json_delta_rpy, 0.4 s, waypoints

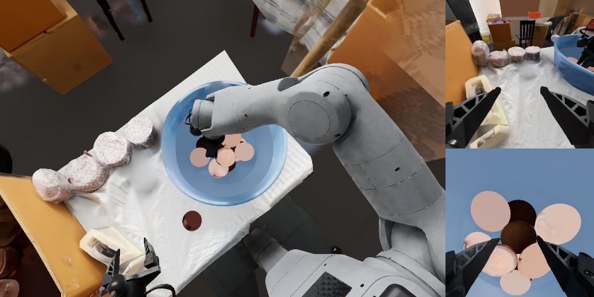R 466 -105 29, -3 3 -100, 64 -77 -4, 82. L 354 296 168, 77 -24 -59, -29 -96 1, 82. Camera 268 23 831, 20 -17 -97, -65 -76 0

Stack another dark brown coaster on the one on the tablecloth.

{"right": {"position": {"x": -0.2, "y": -0.7, "z": -6.5}, "rotation": {"roll": -0.4, "pitch": -0.2, "yaw": 0.2}, "grip": 1.00}}
